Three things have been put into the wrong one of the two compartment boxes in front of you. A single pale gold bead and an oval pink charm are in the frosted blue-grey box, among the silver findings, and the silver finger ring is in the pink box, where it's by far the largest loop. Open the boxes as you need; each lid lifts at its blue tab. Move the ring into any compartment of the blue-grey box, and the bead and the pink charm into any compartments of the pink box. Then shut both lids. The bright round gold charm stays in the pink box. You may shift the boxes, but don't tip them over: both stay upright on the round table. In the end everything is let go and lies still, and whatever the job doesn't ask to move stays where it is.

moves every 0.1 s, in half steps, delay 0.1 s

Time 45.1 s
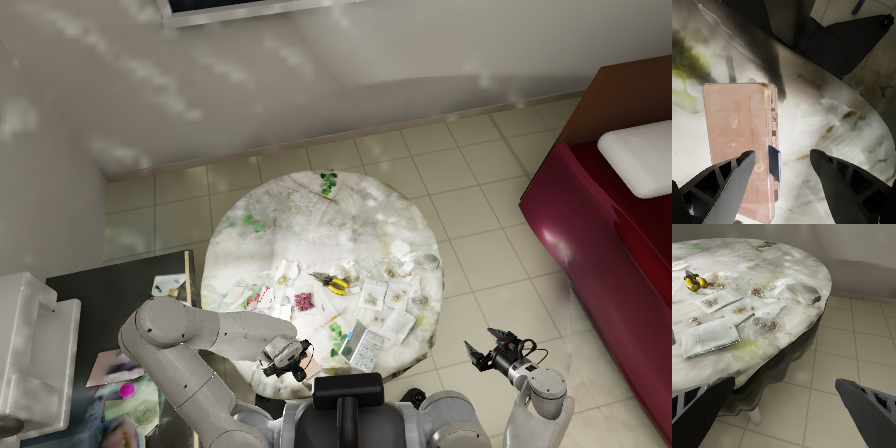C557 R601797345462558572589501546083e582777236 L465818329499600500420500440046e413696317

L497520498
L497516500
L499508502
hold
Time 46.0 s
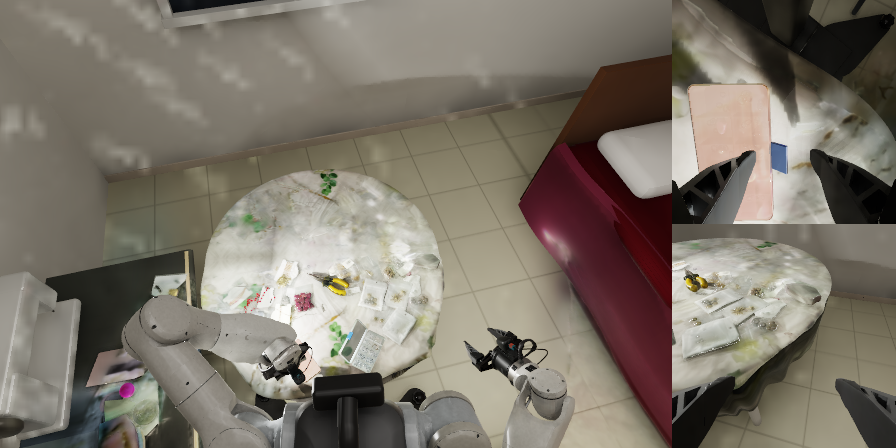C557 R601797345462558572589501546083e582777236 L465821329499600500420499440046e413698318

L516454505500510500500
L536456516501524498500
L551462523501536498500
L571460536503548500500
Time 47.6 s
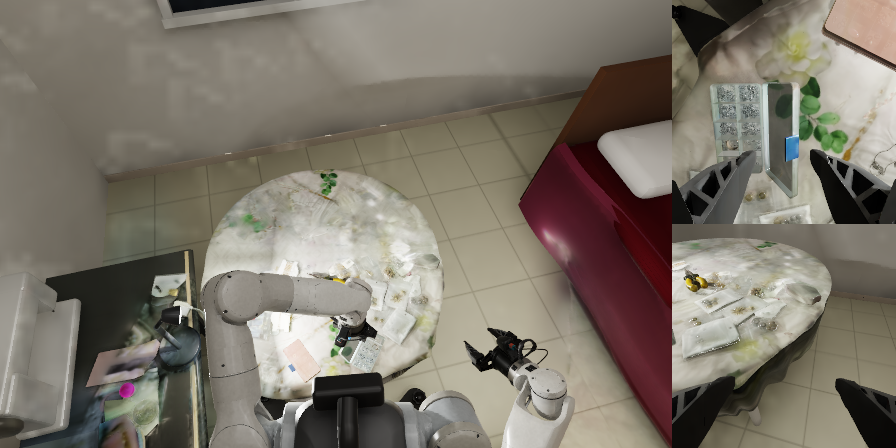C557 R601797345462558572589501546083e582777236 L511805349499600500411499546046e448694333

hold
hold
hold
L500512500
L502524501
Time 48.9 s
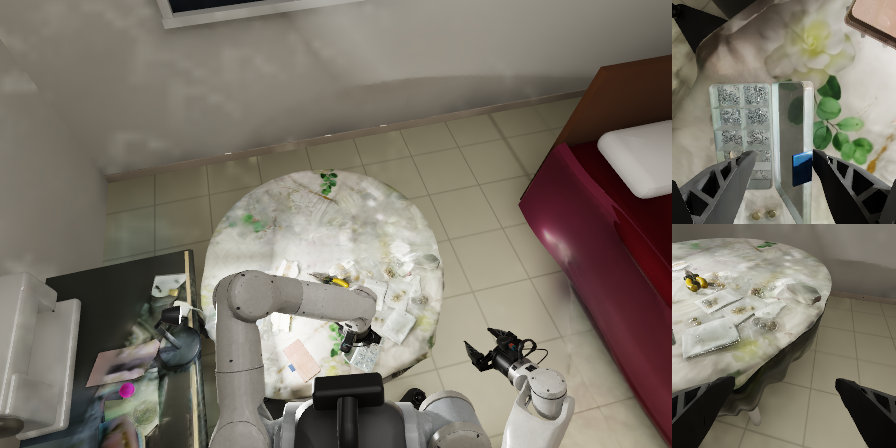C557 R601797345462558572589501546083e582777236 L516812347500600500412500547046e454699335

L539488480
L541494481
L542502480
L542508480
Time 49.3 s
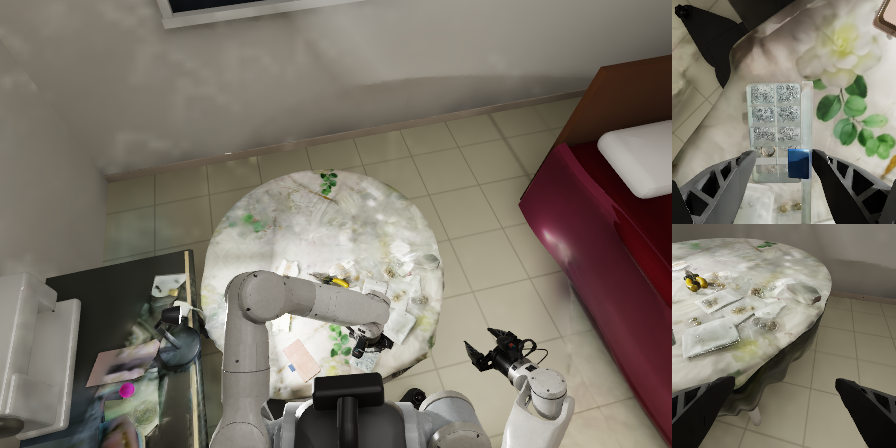C557 R601797345462558572589501546083e582777236 L524810343500600500412500547046e460698335

L539522480
L535534482
L527538486
L519536489
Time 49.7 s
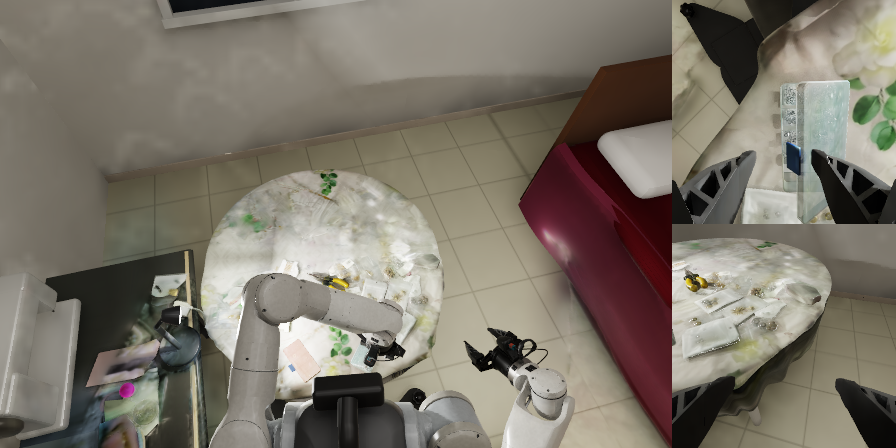C557 R601797345462558572589501546083e582777236 L531814339500600500412500547046e467702335

L512530494
L508526496
L503522500e518502496
L501518498e517498495
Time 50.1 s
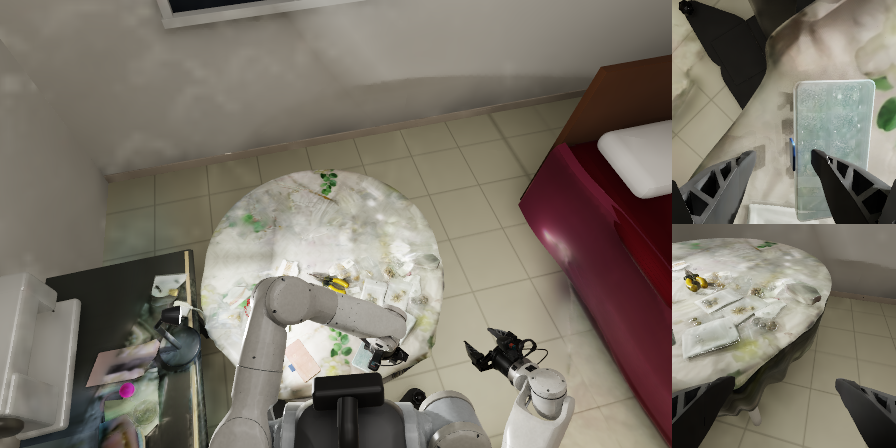C557 R601797345462558572589501546083e582777236 L534821337500600500412500547046e471706336

L498508503
L500504503
L499502502
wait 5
L499490502
L499478502
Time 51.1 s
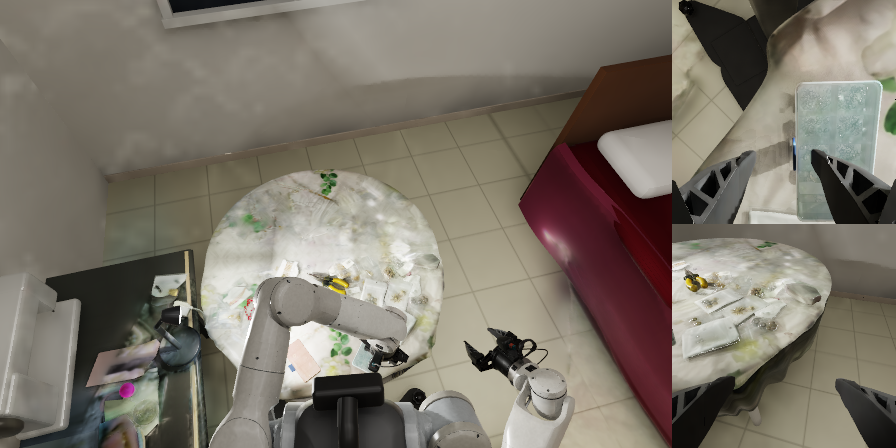C557 R601797345462558572589501546083e582777236 L534822337500600500412500547046e473705335

L495454506500500500536
L491436511500500500536
L486426524501500498523
L478426531500502500505
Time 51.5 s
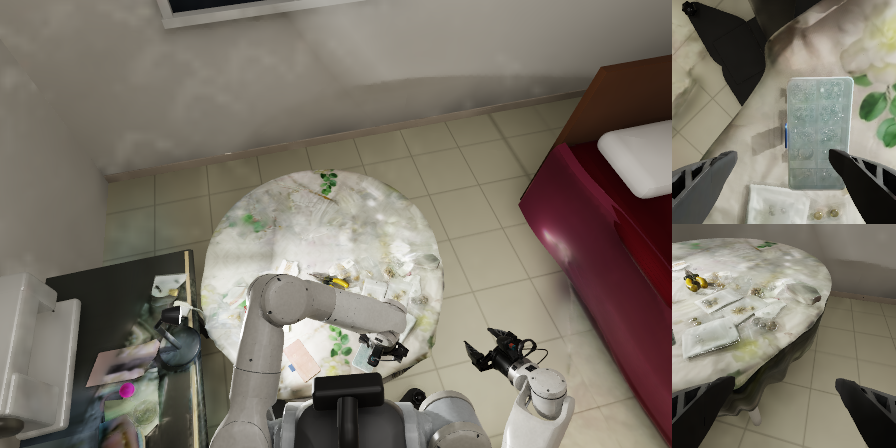C557 R601797345462558572589501546083e582777236 L533811340500600500412500547079e469700334

L480446525
L490466515
L495486503
L499496502
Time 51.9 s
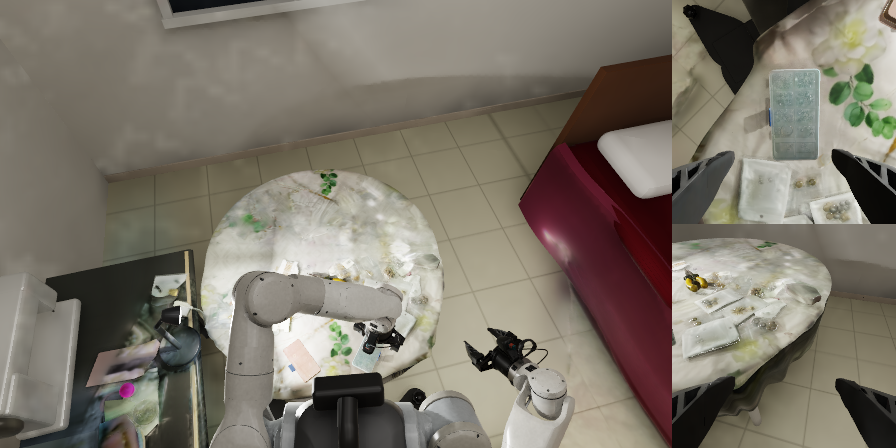C557 R601797345462558572589501546083e582777236 L530802344500600500412500548082e464694333

hold
hold
hold
hold
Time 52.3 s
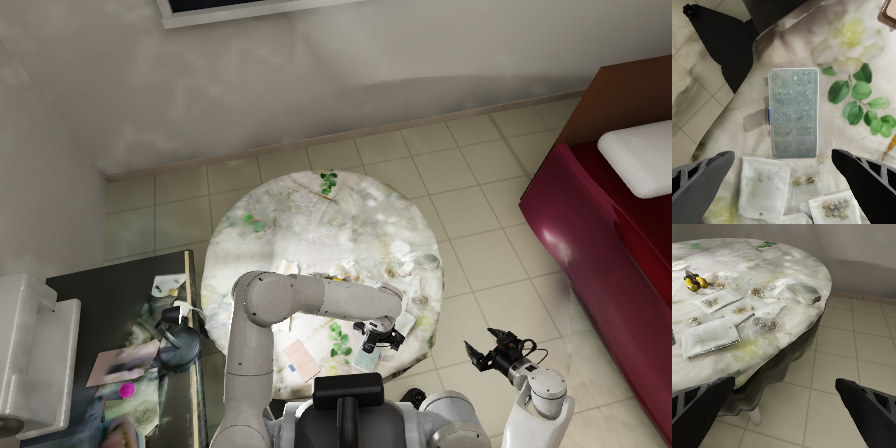C557 R601797345462558572589501546083e582777236 L530802344500600500412500547082e464693333

hold
hold
hold
hold
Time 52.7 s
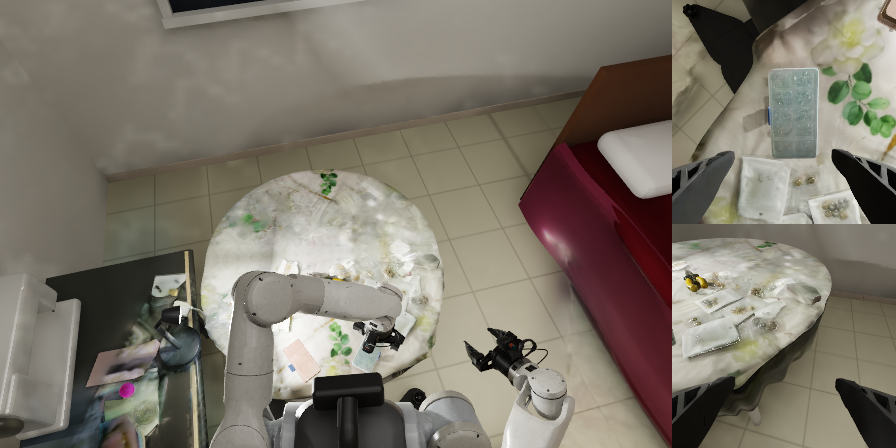C557 R601797345462558572589501546083e582777236 L530802344500600500412500547082e464693333

hold
hold
hold
hold
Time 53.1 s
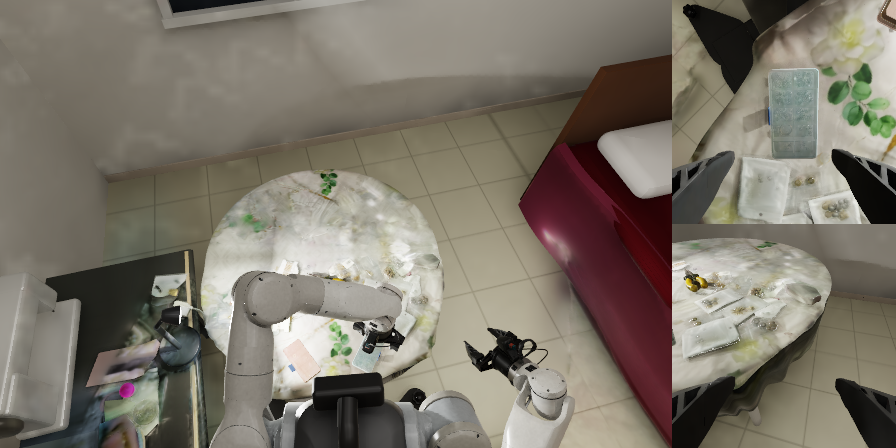C557 R601797345462558572589501546083e582777236 L530802344500600500412500547082e464693333

done
